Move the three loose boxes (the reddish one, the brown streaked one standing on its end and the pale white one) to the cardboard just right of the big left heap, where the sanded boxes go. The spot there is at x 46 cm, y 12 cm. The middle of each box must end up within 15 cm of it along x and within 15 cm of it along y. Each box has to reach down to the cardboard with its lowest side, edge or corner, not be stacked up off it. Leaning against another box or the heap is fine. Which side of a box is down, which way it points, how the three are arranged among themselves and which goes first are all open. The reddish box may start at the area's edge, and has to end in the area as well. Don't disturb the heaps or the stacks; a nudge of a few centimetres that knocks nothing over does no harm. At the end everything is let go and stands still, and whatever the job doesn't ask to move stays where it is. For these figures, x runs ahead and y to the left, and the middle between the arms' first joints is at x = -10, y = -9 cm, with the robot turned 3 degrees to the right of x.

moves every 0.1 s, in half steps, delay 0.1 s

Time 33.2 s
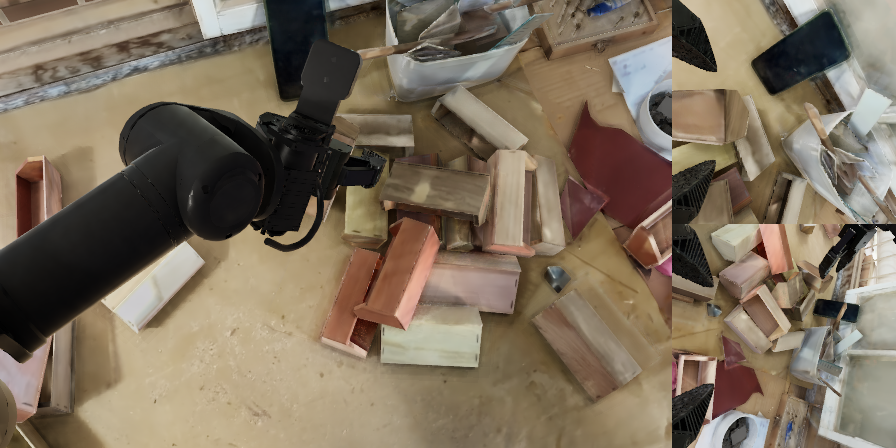C569 R598685312445559559574501567095e617695217 L501706356517580558592508462089e432634265

L504518509
L504516509
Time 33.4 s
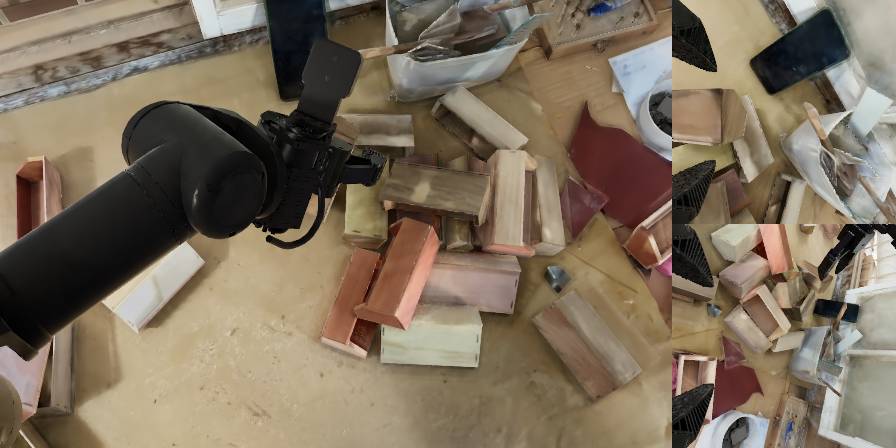C569 R598685312445559559574501567095e617695217 L501707357517580558592508462089e433635265

L504516507
L502514507
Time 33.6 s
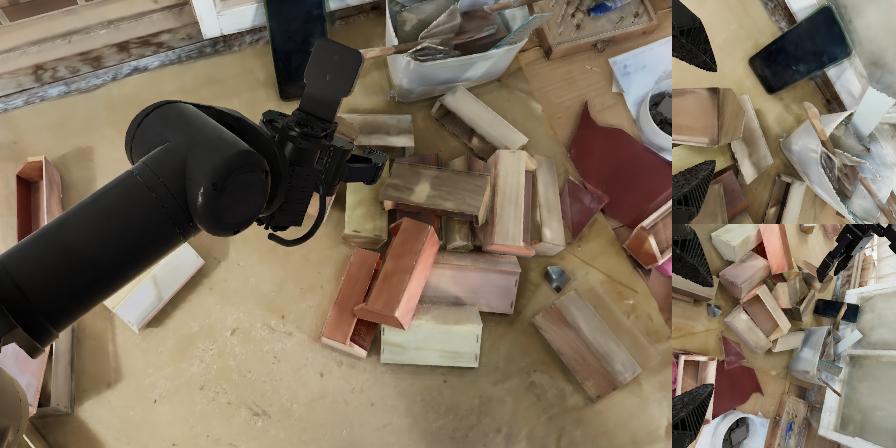C569 R598685312445559559574501567095e617695217 L502708358517580558592508462089e434635266

L503512505
L501506502
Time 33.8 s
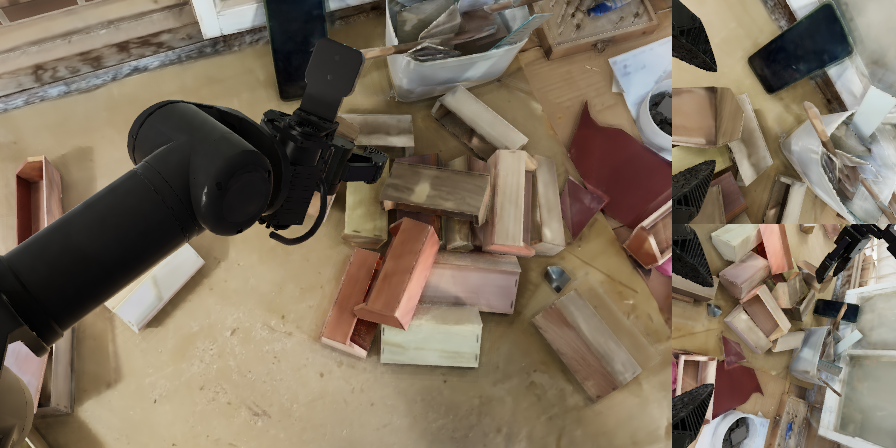C569 R598685312445559559574501567095e617695217 L502709359517580558592508462089e435636266

L502504499
hold
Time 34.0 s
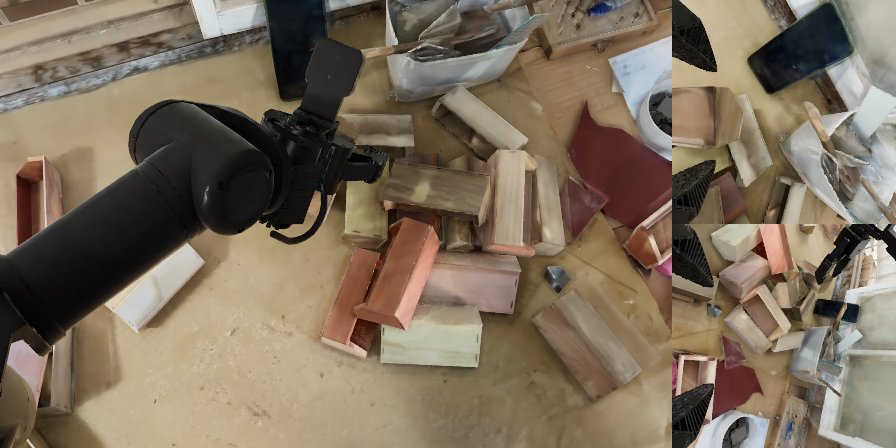C569 R598685312445559559574501567095e617695217 L502710359517580558592508462089e435636266

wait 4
L500500500500500500460
L500500500500500500460
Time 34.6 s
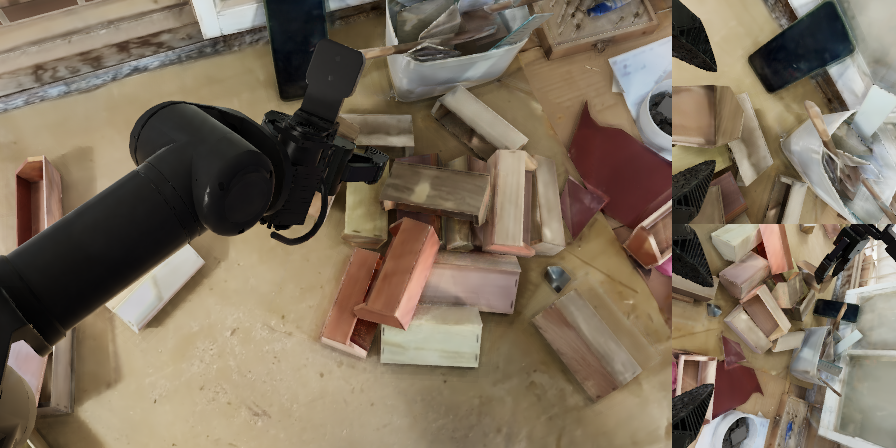C569 R598685312445559559574501567095e617695217 L502710359517580558592508462086e435636266

L500498500500500500460
L498498500500500500468
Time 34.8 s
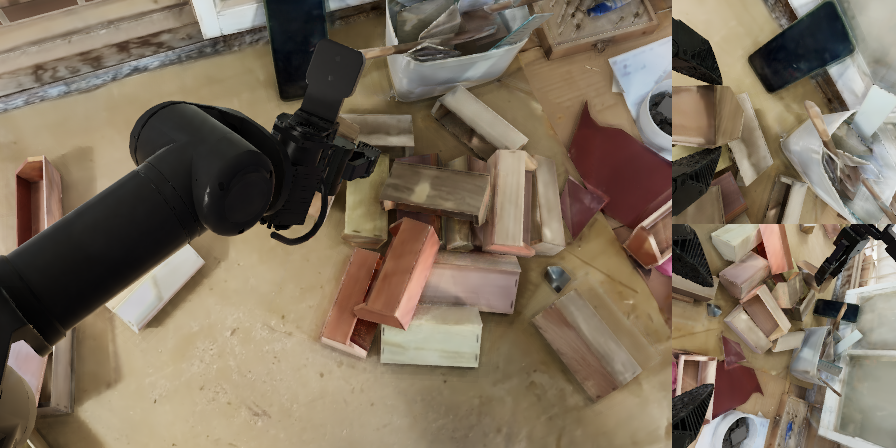C569 R598685312445559559574501567095e617695217 L502710359517580558592508462062e435636266

L498498500500500500475
L498498500500500500475
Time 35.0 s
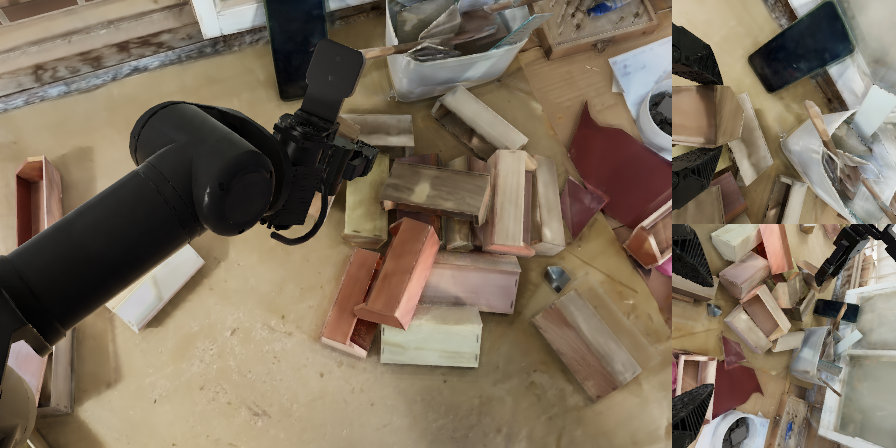C569 R598685312445559559574501567095e617695217 L502710359517580558592508462059e435636266

L490484500500500500475
L482470498
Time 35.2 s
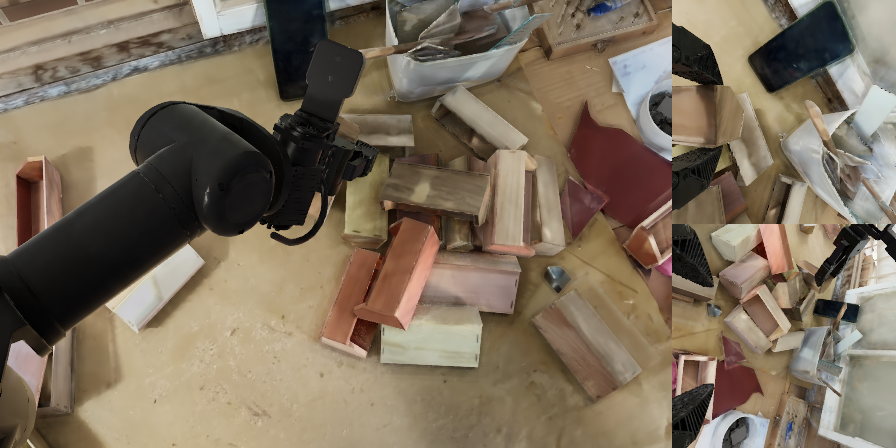C569 R598685312445559559574501567095e617695217 L502710359517580558592508462059e435636266

L475450500
L473442500
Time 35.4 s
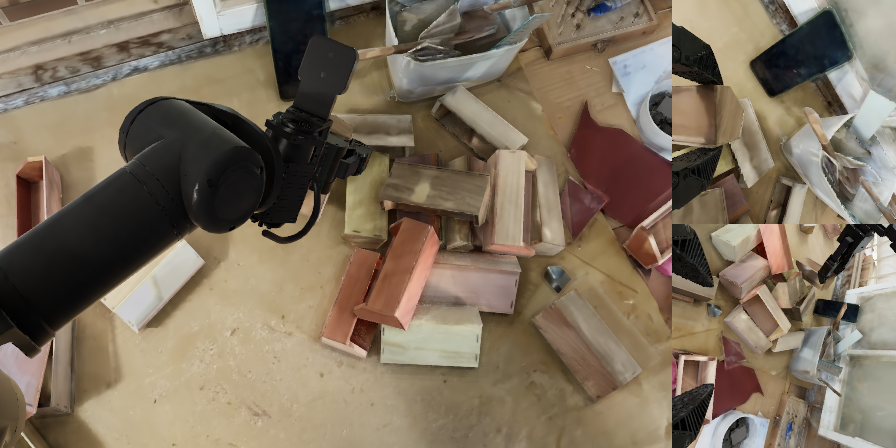C569 R598685312445559559574501567095e617695217 L499707358517580557592508462059e433634265

L483460502
L495482503
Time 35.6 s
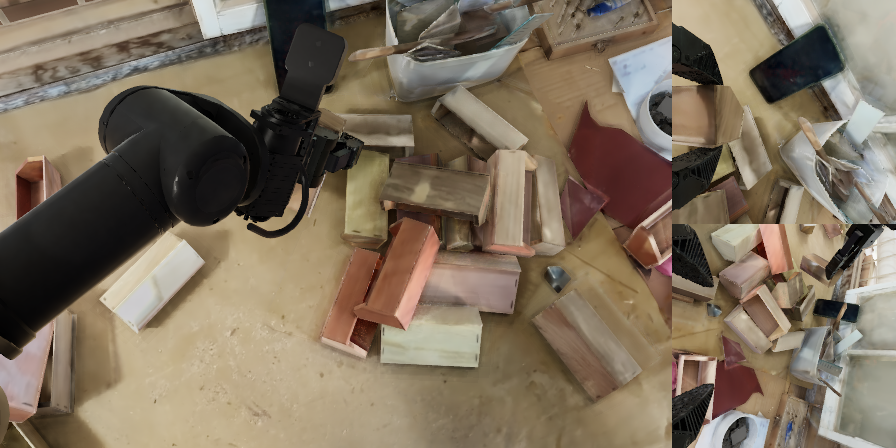C569 R598685312445559559574501567095e617695217 L497702358517580558592508462059e431631264

hold
hold
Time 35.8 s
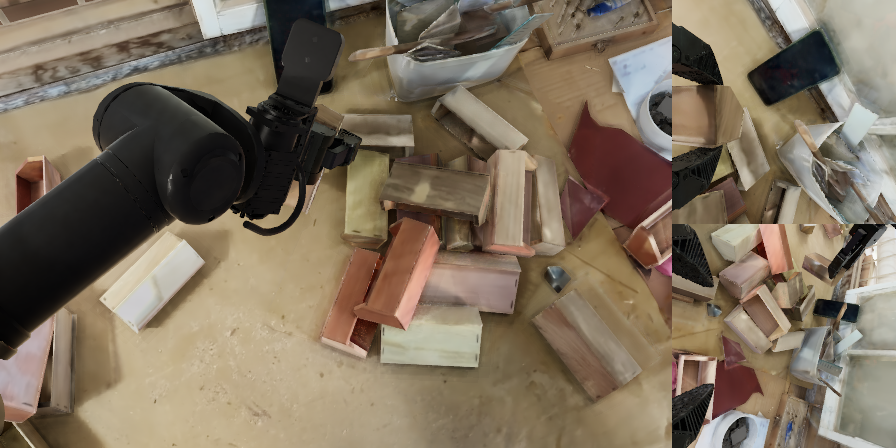C569 R598685312445559559574501567095e617695217 L497701358517580558592508462059e430631264

hold
L474486496509496496490
L448474494516492494490
L431478489518490492490
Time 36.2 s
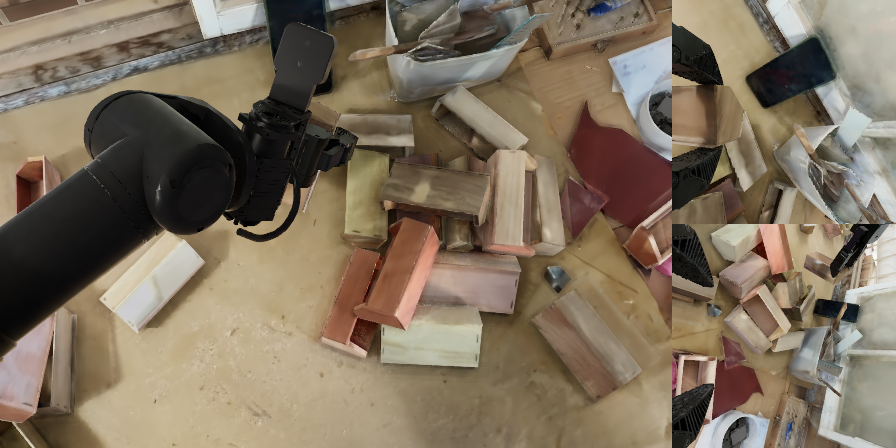C569 R598685312445559559574501567095e617695217 L493698358517577562593508464059e426631262

L435482487518492492490
L434492484518492492490
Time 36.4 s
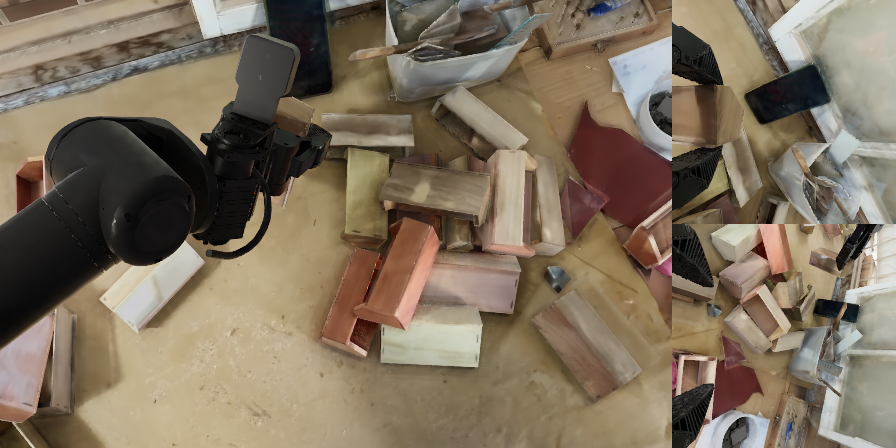C569 R598685312445559559574501567095e617695217 L486696357517572568594508468059e418633256

L431494486520492493490
L432500484518492492490
